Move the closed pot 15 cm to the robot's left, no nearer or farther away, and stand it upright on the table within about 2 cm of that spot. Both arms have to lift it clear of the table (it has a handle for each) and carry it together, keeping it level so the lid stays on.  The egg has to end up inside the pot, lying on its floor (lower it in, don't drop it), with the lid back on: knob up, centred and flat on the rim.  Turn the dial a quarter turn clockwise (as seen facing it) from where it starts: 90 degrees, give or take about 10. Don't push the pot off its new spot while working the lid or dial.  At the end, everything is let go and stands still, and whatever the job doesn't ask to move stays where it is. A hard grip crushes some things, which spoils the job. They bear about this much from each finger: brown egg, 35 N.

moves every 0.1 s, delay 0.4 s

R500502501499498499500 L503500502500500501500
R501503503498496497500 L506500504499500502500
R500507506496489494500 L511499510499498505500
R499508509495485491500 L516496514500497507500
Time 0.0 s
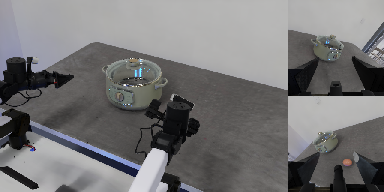C533 R520658470503525597589544486089 L429658523585515551553461425088

R498508510495481488500 L519495517501497508500
R498508510496480487500 L519494518501497508500
R498509510496480487500 L520494518501497508500
R498509510495480487500 L521495518501497508500
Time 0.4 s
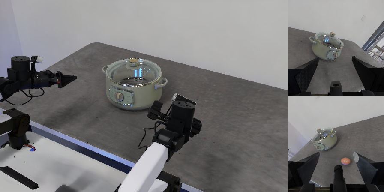C533 R522662472496532595591540490089 L434659524584522549554461425088

R499510510494480487500 L521496518500497508500
R500511510494480487500 L521495518500498508500
R500512509495480487500 L521495517500498508500
R499512509495480488500 L521496517500498508500
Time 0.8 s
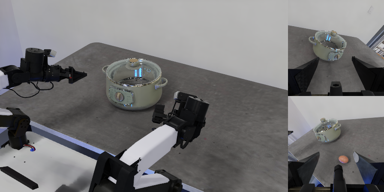C533 R522666476480541589596527509089 L442658530580532550560466427088

R499512509494480488500 L521498517500498509500
R499512509494480489500 L521499517499498509500
R500513508494481488500 L521499516499498510500
R500514508493481488500 L520499516499498510500
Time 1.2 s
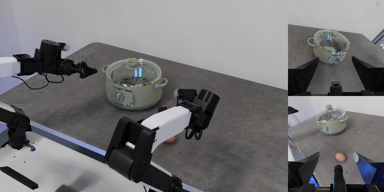C533 R524671480468553578595514529089 L450657536575541551564471429088

R501514508493481488500 L520500516499498510500
R502515507493482489500 L520501516499498510500
R501515507492482489500 L521501516499499510500
R501514507492482489500 L520500516499499510500
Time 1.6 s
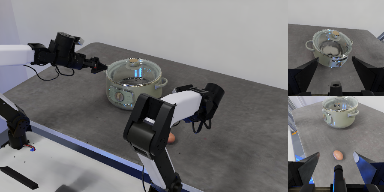C533 R524675484460563566588506548089 L458656541570549551567477430088

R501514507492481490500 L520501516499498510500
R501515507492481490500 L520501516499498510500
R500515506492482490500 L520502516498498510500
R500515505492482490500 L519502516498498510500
